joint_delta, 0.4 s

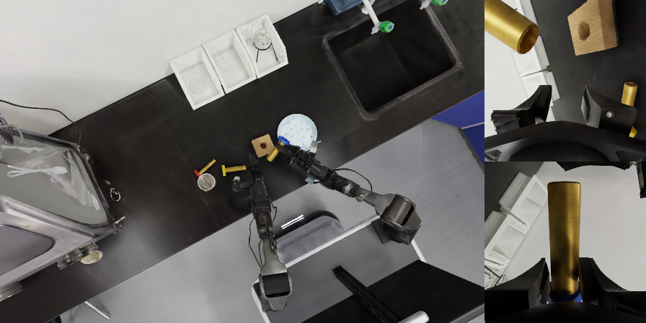R joints 31 124 -76 3 -44 56, 533 4 210, 89 46 2, -26 46 85, 26. L joints -19 116 -77 7 -1 -91, 534 124 138, 79 -26 -55, -48 28 -83, 37. Camera 461 208 1237, 8 -4 -100, -45 -89 0

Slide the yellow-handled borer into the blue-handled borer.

R478560425459517371474 L534586315499774530499
